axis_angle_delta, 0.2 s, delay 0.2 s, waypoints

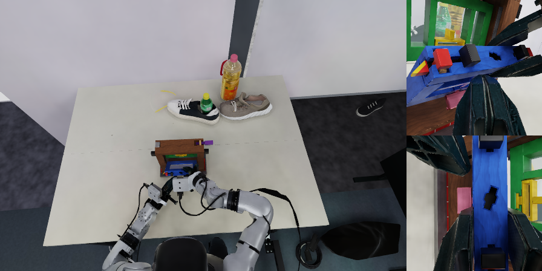R 357 13 138, 61 50 -62, 71 1 70, 22. L 332 53 131, 78 -61 15, -63 -76 17, 0. Camera 36 -40 1035, 47 -3 -88, -5 -100 1

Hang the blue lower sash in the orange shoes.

right position: 0.0 0.0 0.0; rotation: -0.02 0.99 -0.12 0.3; gripper: 0.0
left position: 0.3 -0.2 0.0; rotation: -0.01 0.43 0.90 0.2
